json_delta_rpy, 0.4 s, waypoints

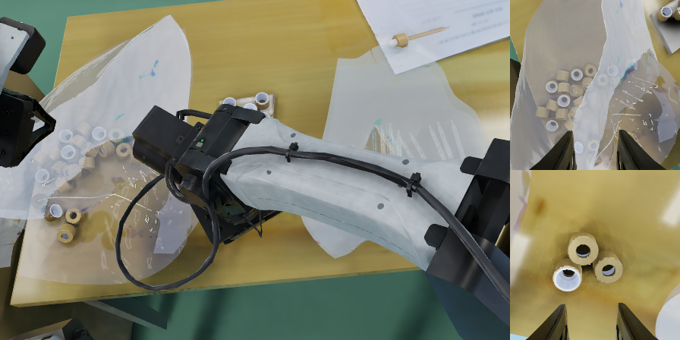R 201 53 55, 12 -2 -99, 51 -86 8, 33. L 259 279 209, 45 -18 -87, -35 -94 1, 29. Camera 0 1 700, 38 6 -92, 3 -100 -5

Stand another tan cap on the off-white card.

{"right": {"position": {"x": -19.3, "y": 14.2, "z": -3.6}, "rotation": {"roll": 7.8, "pitch": -5.7, "yaw": -11.3}, "grip": 0.35}, "left": {"position": {"x": 0.0, "y": 0.0, "z": 0.1}, "grip": 0.29}}
